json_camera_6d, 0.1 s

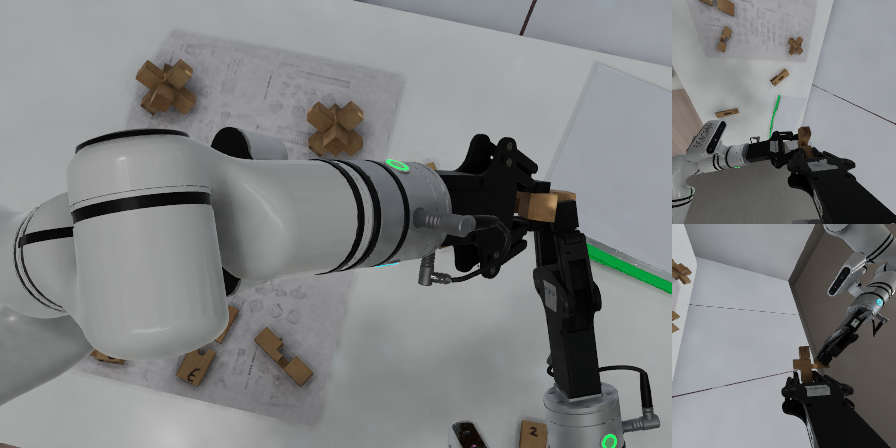R 164 -6 653, -16 -98 -15, 5 14 -99, 31. L 133 -13 609, 66 -3 75, 11 -98 -14, 19. Camera 949, 0 -29 -96
{"right": {"position": [0.164, -0.006, 0.653], "rotation": [-0.986, 0.166, -0.031, 0.055, 0.142, -0.988], "gripper": 0.031}, "left": {"position": [0.133, -0.013, 0.609], "rotation": [-0.747, -0.173, 0.643, 0.109, -0.984, -0.138], "gripper": 0.019}}

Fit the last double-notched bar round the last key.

{"right": {"position": [0.166, 0.008, 0.654], "rotation": [-0.986, 0.165, -0.037, 0.060, 0.141, -0.988], "gripper": 0.032}, "left": {"position": [0.133, -0.013, 0.609], "rotation": [-0.747, -0.173, 0.642, 0.109, -0.984, -0.138], "gripper": 0.000}}
